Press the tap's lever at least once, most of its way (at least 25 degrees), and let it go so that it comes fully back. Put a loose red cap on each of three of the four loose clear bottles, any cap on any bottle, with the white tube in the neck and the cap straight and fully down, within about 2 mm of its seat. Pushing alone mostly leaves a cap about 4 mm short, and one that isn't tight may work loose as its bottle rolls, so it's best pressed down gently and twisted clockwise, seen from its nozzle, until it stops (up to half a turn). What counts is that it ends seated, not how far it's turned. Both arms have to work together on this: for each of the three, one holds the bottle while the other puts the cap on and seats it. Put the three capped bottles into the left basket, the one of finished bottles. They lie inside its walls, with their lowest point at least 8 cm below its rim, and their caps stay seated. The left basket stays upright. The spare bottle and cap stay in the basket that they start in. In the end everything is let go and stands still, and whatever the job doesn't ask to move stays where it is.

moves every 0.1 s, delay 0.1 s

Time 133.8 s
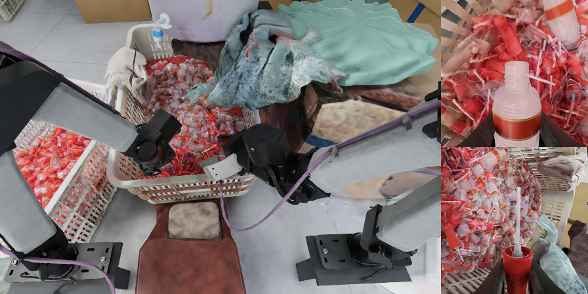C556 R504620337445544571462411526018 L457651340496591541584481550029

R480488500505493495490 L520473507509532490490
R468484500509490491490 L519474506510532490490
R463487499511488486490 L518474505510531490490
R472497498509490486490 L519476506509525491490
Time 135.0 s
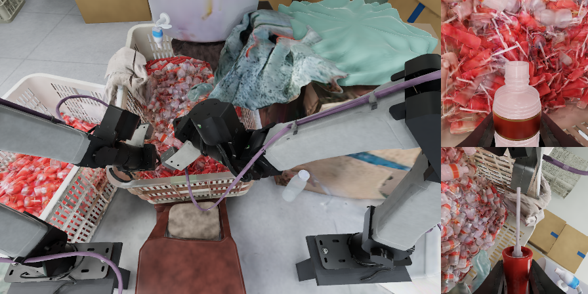C556 R476607341438540567442419494018 L456643334535586538594468486029

R504511501501500494490 L517471495513534489490
R504509501501501495490 L515473491512535490490
R503508502501501496490 L514474488511535490490
R503507502500501497490 L513474487511535490490
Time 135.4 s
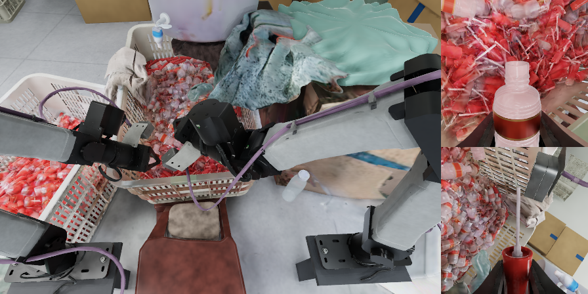C556 R477609341439542567439421494018 L456640332548582531585465460029

R502504501 L513472488512535489490
R502501501 L514468490513534488490
R501500501 L513467491514534488490
L513467490514534487490
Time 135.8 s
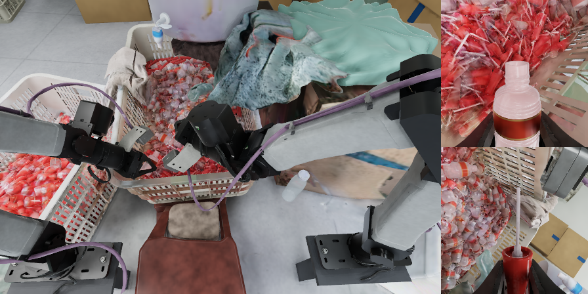C556 R477610341440543567438422494018 L456638326559579519569464437029

L512469490513531488490
L512472492511526488490
L511476492509519489490
L510478493507514490490
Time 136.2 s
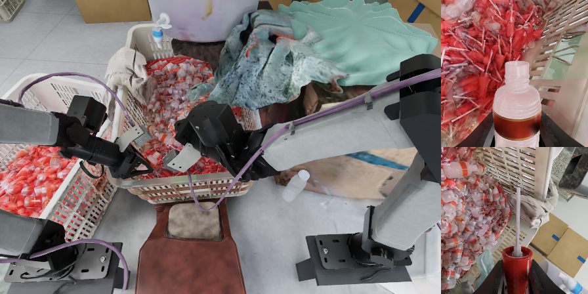C556 R477610341440543567438422494018 L456634324566575510550466420029

L509478494506511491490
L509476496506509491490
L508475498507507491490
L509475501507506491490
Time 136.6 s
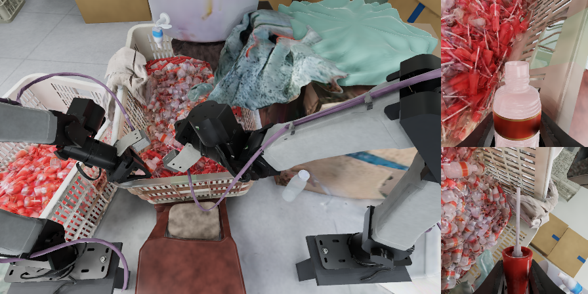C556 R477610341440543567438422494018 L456634320567574506544467417029

L509477501505505491490
L510479502504504491490
L510480503503503491490
L510481503503502491490
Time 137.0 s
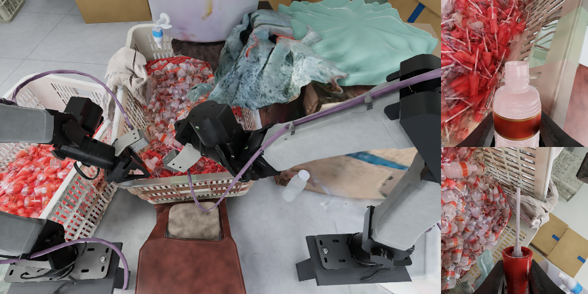C556 R477610341440543567438422494018 L455633320567574506542468415029

L510481503503502491490
L509482503503502492490
L507486503503501494490
L505491504503501496490
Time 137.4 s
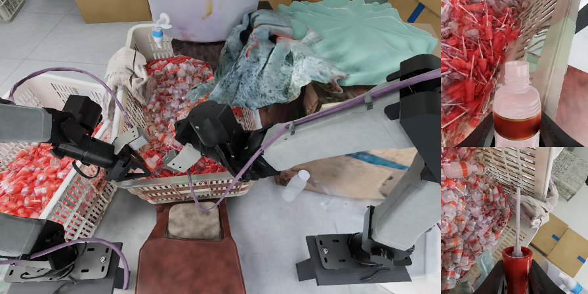C556 R477610341440543567438422494018 L457629320571570505539466414029

L503496503502500498490
L501498503
L500500503
L500500503
